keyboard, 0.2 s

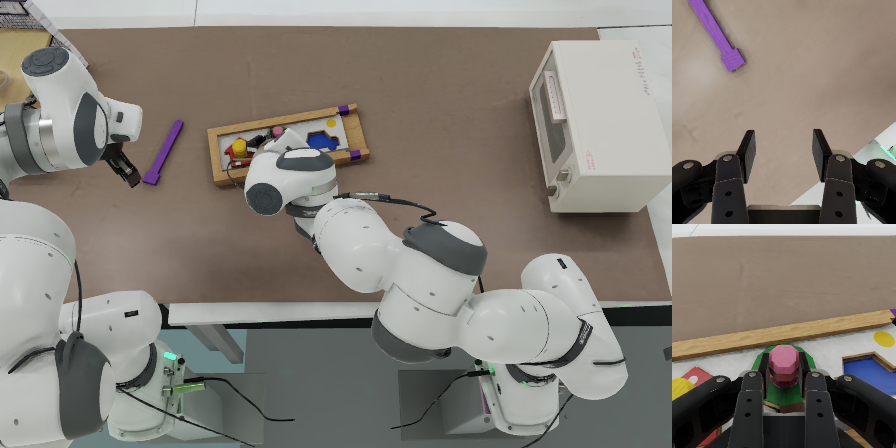R -143 1133 753, -3 58 81, 100 2 2, 28. L -431 992 565, 0 100 1, 70 0 -72, 49. Camera 1200, 0 91 42, 100 0 0

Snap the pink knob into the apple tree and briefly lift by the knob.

R> a2 f1 w2 x27
